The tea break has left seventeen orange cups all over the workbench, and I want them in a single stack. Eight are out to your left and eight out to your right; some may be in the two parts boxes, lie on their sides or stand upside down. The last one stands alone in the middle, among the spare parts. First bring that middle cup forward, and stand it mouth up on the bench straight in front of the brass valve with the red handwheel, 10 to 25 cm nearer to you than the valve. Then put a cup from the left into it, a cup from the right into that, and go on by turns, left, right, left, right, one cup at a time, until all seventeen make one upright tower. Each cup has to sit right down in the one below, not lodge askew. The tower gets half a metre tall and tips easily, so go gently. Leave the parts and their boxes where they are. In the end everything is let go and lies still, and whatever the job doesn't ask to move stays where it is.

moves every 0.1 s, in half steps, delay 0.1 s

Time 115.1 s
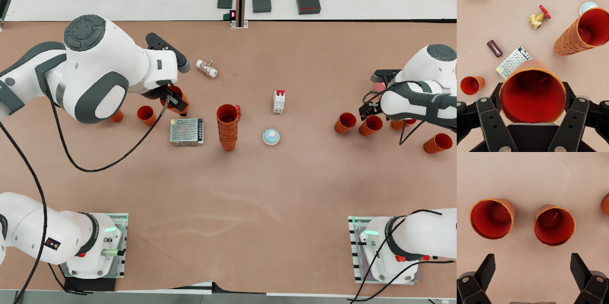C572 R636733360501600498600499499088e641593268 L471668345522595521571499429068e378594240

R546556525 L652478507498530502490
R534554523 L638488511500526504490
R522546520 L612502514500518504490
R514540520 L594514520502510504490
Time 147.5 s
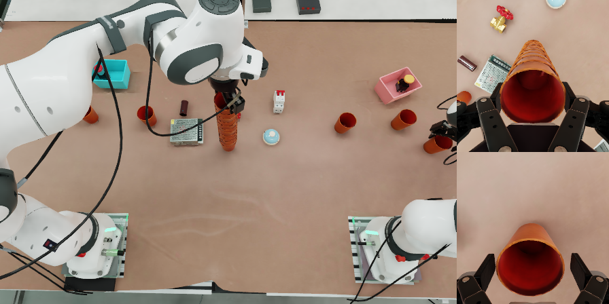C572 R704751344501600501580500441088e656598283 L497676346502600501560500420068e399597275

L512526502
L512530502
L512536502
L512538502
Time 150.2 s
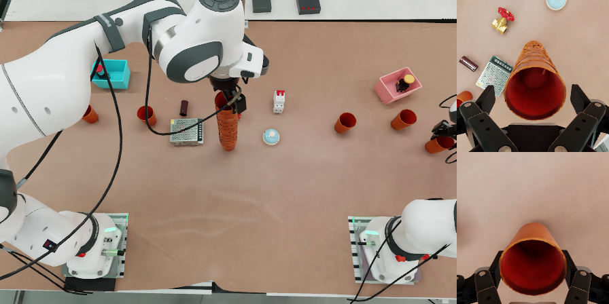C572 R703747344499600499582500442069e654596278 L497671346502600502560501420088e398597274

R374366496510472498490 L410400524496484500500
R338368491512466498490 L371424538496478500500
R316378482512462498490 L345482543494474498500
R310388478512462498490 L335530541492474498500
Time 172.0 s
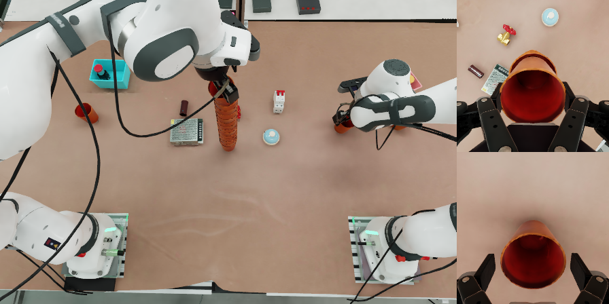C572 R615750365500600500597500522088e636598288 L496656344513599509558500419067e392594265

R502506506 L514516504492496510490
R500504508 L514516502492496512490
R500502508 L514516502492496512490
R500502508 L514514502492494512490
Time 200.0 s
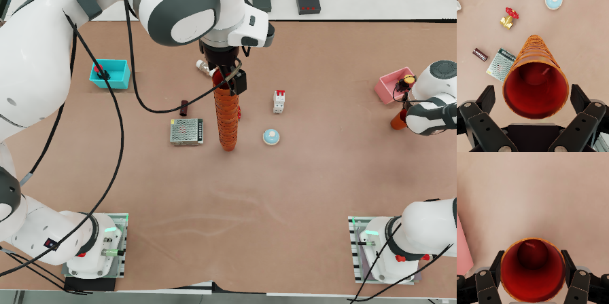C572 R677749371530595504512501401068e649599289 L495646345500600502560502420088e400598277

R440374485502468494490 L464384509
R402360474502454494490 L418400522
R377356462502446494490 L377424534
R361358455504442492490 L341458541
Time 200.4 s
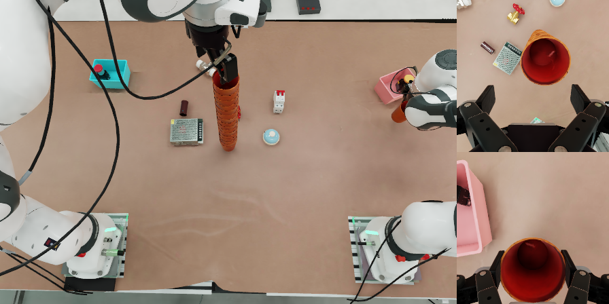C572 R666731372529595511531501405068e644595274 L486632347499600504562504421088e397597275

R353362455504438492490 L325480535496504496500
R353368457504438494490 L324496523494504494500
R355370461504438496490 L328504513494504494500
R357372465506438496490 L348506509496504492500
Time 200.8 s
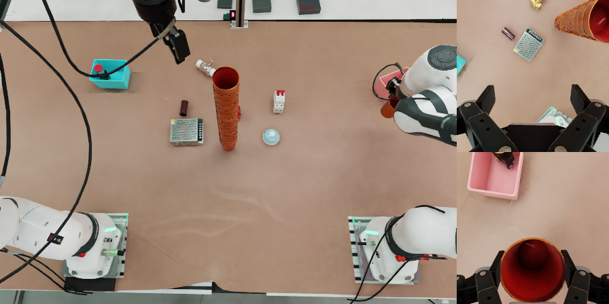C572 R643712367527594522560502420068e640593251 L458629355497600503562505422088e390594266

R357374469506438496490 L366506509498504490500
R355374469506438498490 L390506508498506490500
R355374471504438498490 L406506508498506488500
R352370475504438498490 L426504509498508488500
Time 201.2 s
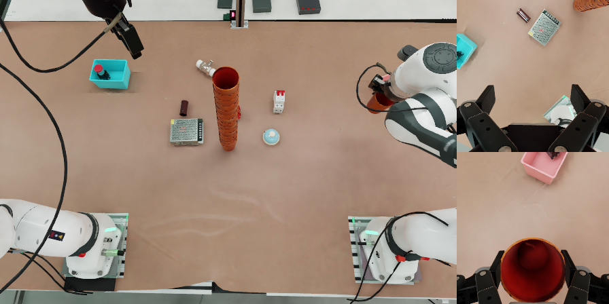C572 R618693362518593533585502448068e644596234 L435629357495600503563505423088e384593257

R352366481504438500490 L438504509498508488500
R350366483504438500490 L452502507498508488500
R348366483504438500490 L462500507498508488500
R348368483504438500490 L476500506498508488500
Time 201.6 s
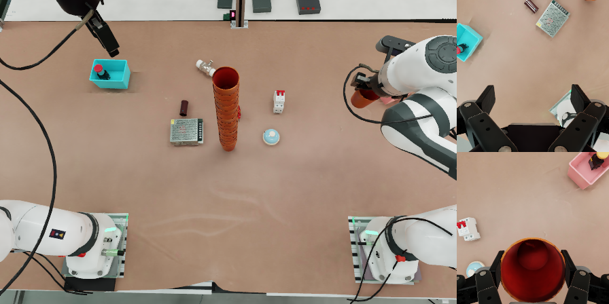C572 R599677359508592539597503474068e649598229 L425629359495600502563505423088e383593254

R348368483504438500490 L484498504500508488500
R348370485504438502490 L494498502500508488500
R346370487504440502490 L500498502500508488500
R344374489504440500490 L506498500500508488500
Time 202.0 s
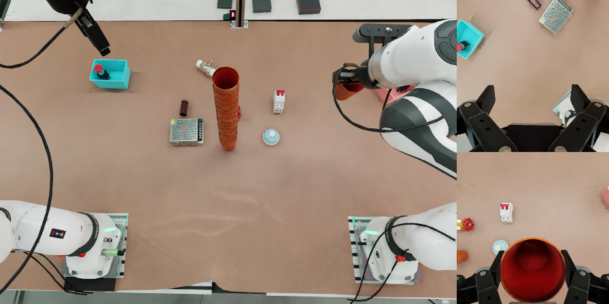C572 R574655354491589544599504511068e653598231 L421630359496600502563504423088e382593253

R340378493502440500490 L508498500500508488500
R334382499502438500490 L510498500500508488500
R332382503500438500490 L512498500500508488500
R330384505502440500490 L512496502500506488500
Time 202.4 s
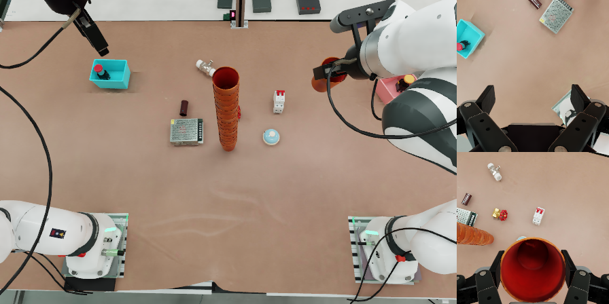C572 R555639350478587544592503539068e653596237 L421630359496600502563504423088e382593253

R328386507502440500490 L512496502500506488500
R324398505504442500490 L510496500500506490500
R320410505504442502490 L506498498500504494500
R324434505502446502490 L506500498
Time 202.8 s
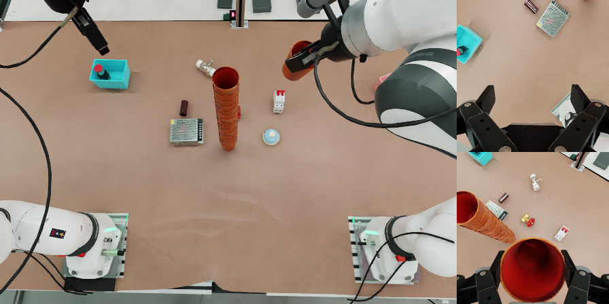C572 R532623347464585539575501566068e646594247 L422629360500600502561501421088e381593252

R328452505502450500490 L504500498
R344476507502458500490 L504502500
R354492509500466500490
R376510510498478500490
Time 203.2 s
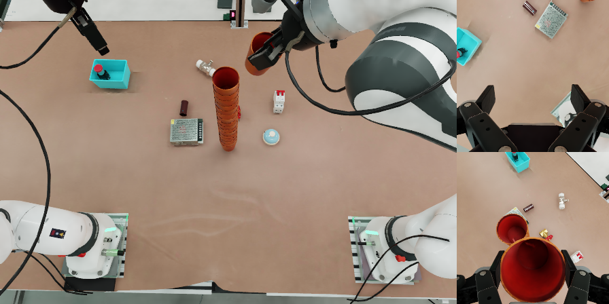C572 R509618344455584531555499584068e636593258 L422629359501600502561501421088e381593252

R394522512498488500490
R420532514
R438538519
R458534523
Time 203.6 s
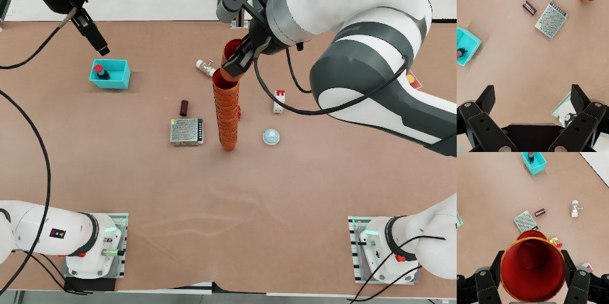C572 R499622343453584527551501586068e630593263 L423629359501600502561501421088e381593252

R470532523
R480524524
R484520522
R486516520
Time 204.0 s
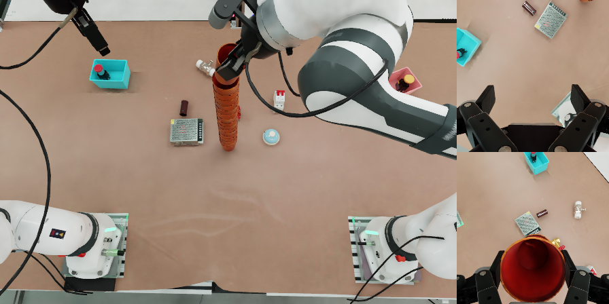C572 R498624343453584526550501586068e629594264 L423629359501600502561501421088e381593252

R486512520
R486512520
R486510520
R486510520
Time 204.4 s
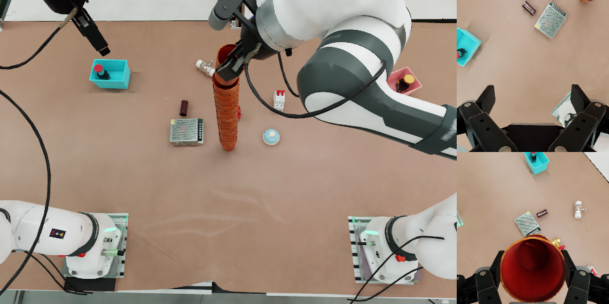C572 R498625343453584526550501586068e629594264 L423629359501600502561501421088e381593252

R488510518
R490508514
R494504510
R498498506
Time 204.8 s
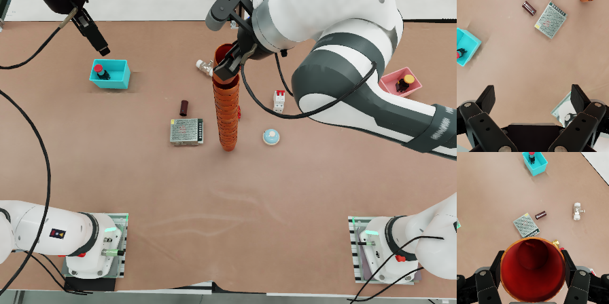C572 R496627345453584528551500586068e628594265 L423629359501600502561501421088e381593252

R500494502
R500492502
R500492500
R500496500
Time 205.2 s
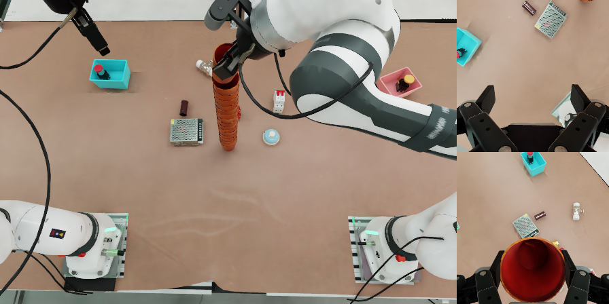C572 R496626346453584528552500585068e628594266 L423629359501600502561501421088e381593252

hold
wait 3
R500504500
R498506500
R500512500
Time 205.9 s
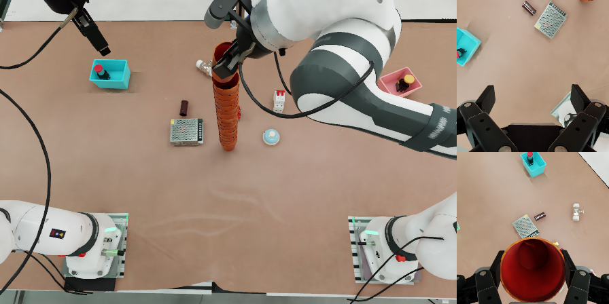C572 R496626346453584528552500585068e628594266 L423630359501600502561501421088e381593252

R500514498
R502516496
R504518496
R506520494
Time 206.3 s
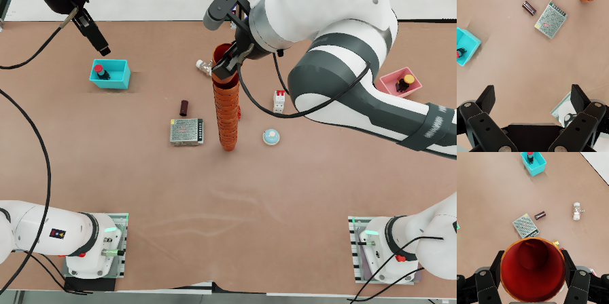C572 R495628346454584528552500585068e627594266 L423630359501600502561501421088e381593252

R508522494
R508522494
R508520494
R506520494500502500490
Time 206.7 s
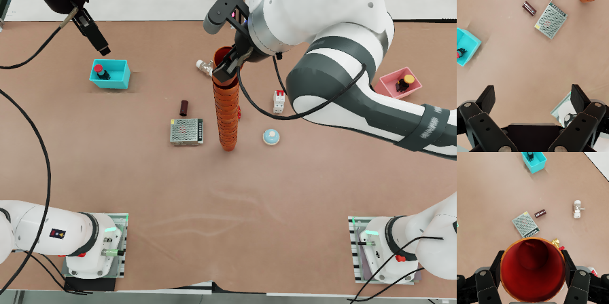C572 R496630346454585527552500585068e627594266 L423629359501600502561501421088e381593252

R506522496496502496490
R504518496496500494490
R502522498494500490490
R500528498492500488490
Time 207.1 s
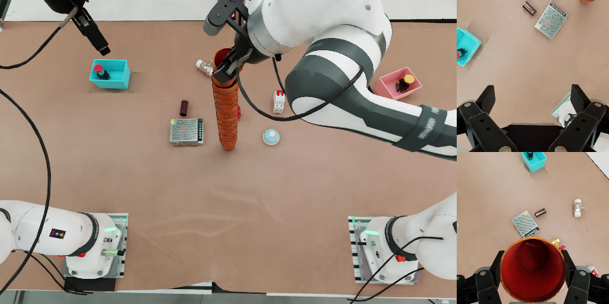C572 R496632345456586527552500585068e627594267 L423629360501600502561501421088e381593252

R496518500494500490490
R490514502494500490490
R490512502492500490490
R492508500494500492490
